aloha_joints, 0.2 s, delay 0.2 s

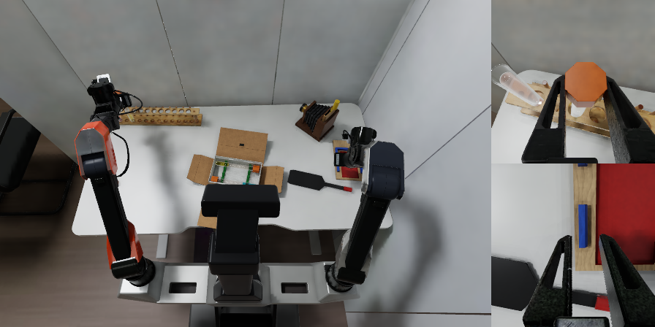R joints -15 115 -58 4 7 -6, 397 -387 71, 43 -2 -90, -5 -100 0, 19. L joints 14 135 -104 -10 0 -1, 615 488 187, 86 25 -44, 27 -96 -2, 27. Camera -114 -35 986, 48 2 -88, 2 -100 -1
[0.242, 2.361, -1.809, -0.168, -0.001, -0.017, 0.29, -0.254, 2.002, -1.018, 0.070, 0.130, -0.104, 0.21]

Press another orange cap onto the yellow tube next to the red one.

[0.243, 2.376, -1.785, -0.199, -0.001, -0.018, 0.00, -0.254, 2.002, -1.018, 0.070, 0.130, -0.104, 0.21]
